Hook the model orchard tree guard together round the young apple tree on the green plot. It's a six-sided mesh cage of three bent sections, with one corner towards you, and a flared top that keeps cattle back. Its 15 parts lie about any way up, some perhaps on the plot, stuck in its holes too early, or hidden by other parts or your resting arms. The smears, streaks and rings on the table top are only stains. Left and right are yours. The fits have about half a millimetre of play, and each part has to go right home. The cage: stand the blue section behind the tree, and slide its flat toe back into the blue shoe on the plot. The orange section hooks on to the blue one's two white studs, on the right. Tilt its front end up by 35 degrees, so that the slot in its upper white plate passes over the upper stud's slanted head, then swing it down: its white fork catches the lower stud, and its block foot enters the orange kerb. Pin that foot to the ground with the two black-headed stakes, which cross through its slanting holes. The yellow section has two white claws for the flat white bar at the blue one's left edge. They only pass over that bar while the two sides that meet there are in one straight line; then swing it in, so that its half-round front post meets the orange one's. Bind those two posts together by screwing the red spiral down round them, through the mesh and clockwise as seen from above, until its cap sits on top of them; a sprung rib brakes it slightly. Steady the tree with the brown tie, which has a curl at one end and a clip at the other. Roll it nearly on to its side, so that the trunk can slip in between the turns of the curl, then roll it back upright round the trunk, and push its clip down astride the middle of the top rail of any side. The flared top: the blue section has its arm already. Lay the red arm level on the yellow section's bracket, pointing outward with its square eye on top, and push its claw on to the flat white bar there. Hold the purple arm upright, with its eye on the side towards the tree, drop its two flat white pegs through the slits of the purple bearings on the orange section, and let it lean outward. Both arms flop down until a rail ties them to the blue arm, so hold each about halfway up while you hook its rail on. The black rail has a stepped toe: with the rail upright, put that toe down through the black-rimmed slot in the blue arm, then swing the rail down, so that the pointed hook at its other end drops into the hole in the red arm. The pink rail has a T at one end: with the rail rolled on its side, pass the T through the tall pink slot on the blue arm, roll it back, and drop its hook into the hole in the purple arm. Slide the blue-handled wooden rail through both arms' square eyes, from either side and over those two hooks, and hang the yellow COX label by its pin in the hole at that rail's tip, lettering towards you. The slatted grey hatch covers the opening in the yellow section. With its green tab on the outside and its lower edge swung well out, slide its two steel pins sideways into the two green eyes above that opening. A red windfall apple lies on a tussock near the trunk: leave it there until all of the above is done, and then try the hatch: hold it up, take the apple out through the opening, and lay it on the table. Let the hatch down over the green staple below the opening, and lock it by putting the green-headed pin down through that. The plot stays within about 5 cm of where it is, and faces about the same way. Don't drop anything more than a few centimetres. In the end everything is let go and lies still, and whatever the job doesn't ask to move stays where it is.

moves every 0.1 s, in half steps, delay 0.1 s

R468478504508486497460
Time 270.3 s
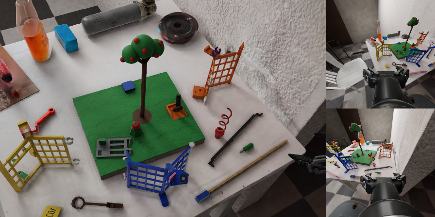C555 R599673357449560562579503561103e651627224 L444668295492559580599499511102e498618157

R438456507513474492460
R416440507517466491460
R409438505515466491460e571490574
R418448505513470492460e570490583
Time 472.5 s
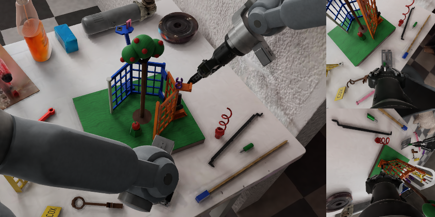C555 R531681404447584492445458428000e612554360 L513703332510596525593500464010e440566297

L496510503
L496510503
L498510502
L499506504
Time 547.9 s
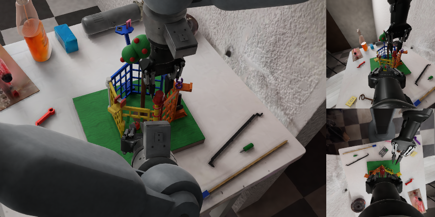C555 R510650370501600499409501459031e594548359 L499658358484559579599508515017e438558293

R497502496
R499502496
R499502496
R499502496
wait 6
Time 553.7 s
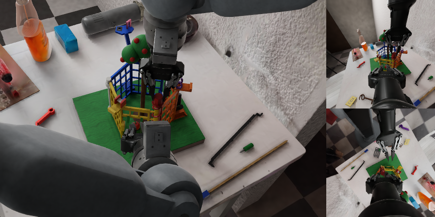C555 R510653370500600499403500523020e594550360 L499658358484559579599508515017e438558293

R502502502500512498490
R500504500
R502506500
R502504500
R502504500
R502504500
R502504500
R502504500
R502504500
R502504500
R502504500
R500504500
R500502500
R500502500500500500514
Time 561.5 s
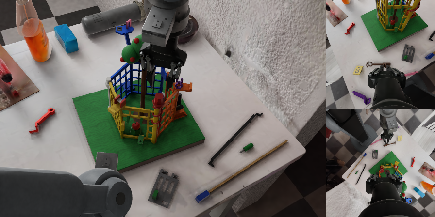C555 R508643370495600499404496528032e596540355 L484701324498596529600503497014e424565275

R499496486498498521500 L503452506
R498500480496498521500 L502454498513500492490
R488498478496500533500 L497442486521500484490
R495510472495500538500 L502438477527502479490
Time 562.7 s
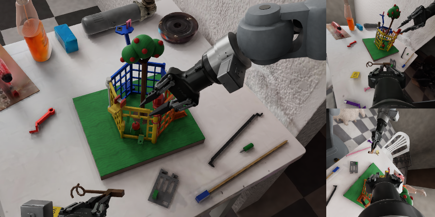C555 R502651358427568493434434537028e639567355 L485676325536560571592466482014e417578210

R499540472490506522500e533566490 L495516560514510485490
R496532476492506522500e526562489 L502514567514514489490
R494530477490508522500 L496500568512512490490
R496532476492508522500 L490484567511512492490
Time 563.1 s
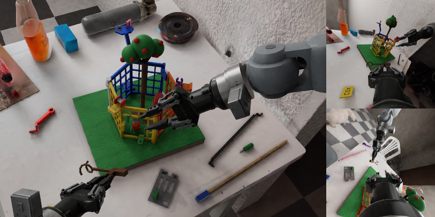C555 R500657354416554494449426544028e645579353 L486677337548548573586458471014e413570234

R498534476491506520500 L488472569513512492490
R500528480492504512500 L491484549509508494490
R497532486494508513500 L490496522
R493534485493510520500 L497500505
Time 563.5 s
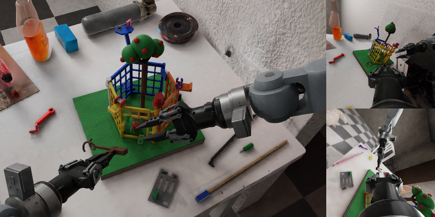C555 R499662351409540497464421550028e646587352 L484673346554542573582456464014e413571242

R498544478491508518500
R499530486494504509500
R500524488495504507500
R496518491498506511500e501534494
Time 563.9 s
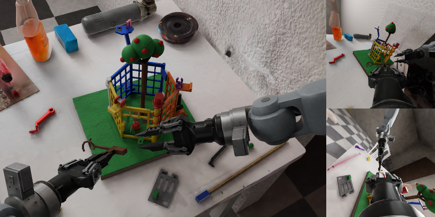C555 R499667349405532500473420554028e646594351 L485673346554541573582456464014e413571242

R497522486496504509500e501536492
R496516491495504507500
R495512495497504507500
R497512492497504507500
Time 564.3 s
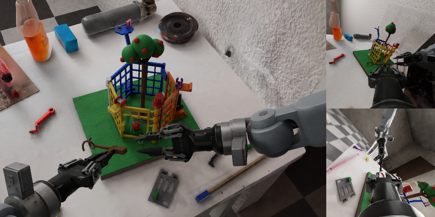C555 R498669348404527502479420557028e645599350 L484673347554541573582456464014e413571242

R497514492497504505500
R496514491497502505500
R497508492
R499504496
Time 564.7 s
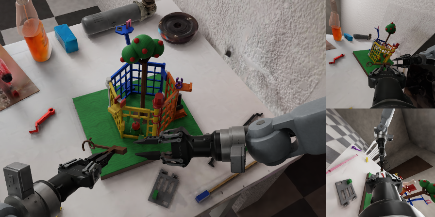C555 R498672347403524504482421558028e644601350 L484673347554541573582456464014e413571242

hold
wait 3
R479504498502498500500
R463506499
R462506501504498499500
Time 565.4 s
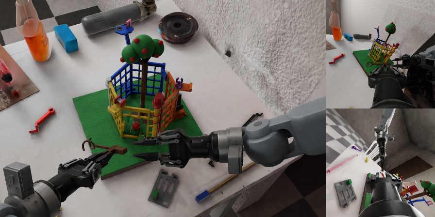C555 R494672347403524503482420557028e642602351 L484673347554541573582456464014e413571242

R482506501
R484506501
R482508501
R482506499
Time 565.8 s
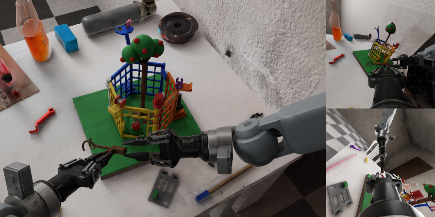C555 R490673347403524503482419556028e638604353 L484673347554541573582456464014e413571242

R488506502
R488506502
R488506502
R488506500e495512497
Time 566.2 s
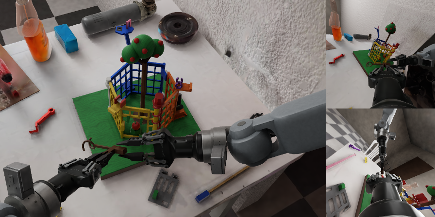C555 R487674347403524503481419556028e635606354 L484673347554541573582456464014e413571242

R490504500e497512496
R492504499
R494504501
R498502500500500498472
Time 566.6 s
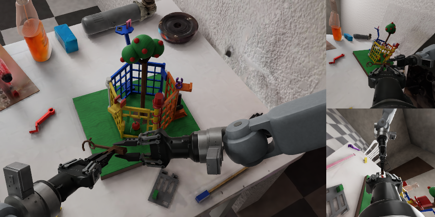C555 R486674347403525503481420556023e634607354 L484673347554541573582456464014e413571242

R500502500500500498472
R498500500500500500482
R500500500500500500489
R500500500500500500489
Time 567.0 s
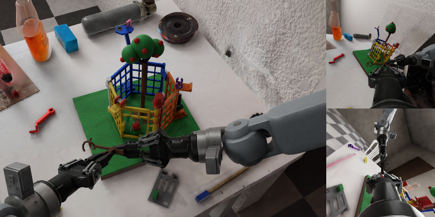C555 R486674348403525503481420556012e634607354 L484673347554542573582456464014e413571242

R500500500500500500489
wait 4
L500500500500500502514
L500500500500500502513
L500500500500500500511
hold
hold
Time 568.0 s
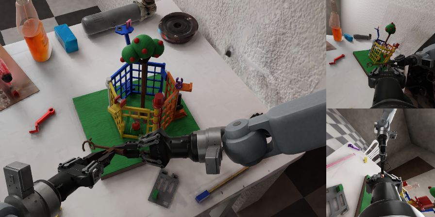C555 R486674348403525503481420556012e634607354 L484673347554541573583457463025e413571240

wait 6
L486490480
L473480462
L468472457
L472470456
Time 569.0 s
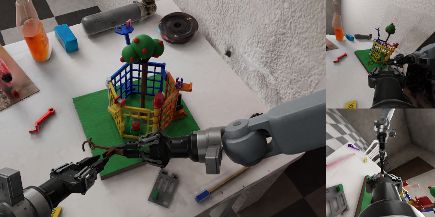C555 R486674347403525503481420556012e636606353 L479670339554542573583457464025e413571230

R517474503512496500490 L483480477
R532448506522494500490 L497490494
R532442510523496502490 L504494501
R536444497520496500490
